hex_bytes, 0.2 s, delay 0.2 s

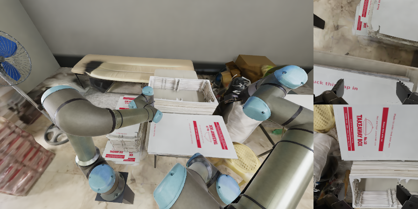R 443 469 473, 5 87 50, -100 1 7, 88. L -43 813 618, 2 100 5, -10 -5 99, 88. Camera 912, 1 72 69, 100 -2 0

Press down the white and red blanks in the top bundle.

8008008008008008000007E57EB83D80680B83A000
